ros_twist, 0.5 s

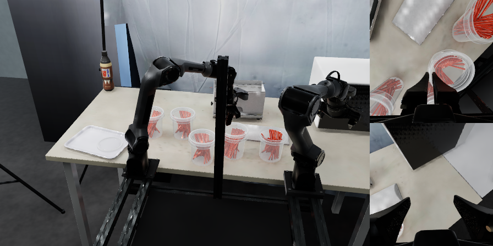R 200 -428 193, 49 -30 -81, -52 -85 0, 100. L 223 -21 133, 4 -8 -100, -82 -57 1, 8. Camera -966 -34 836, 85 14 -52, 16 -99 0

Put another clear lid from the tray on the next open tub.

right_twist: {linear: {x: 0.000, y: 0.000, z: 0.000}, angular: {x: 0.00, y: 0.00, z: 0.00}}
right_gripper: {position: 0.100}
left_twist: {linear: {x: 0.000, y: 0.000, z: 0.014}, angular: {x: 0.01, y: 0.01, z: 0.00}}
left_gripper: {position: 0.020}
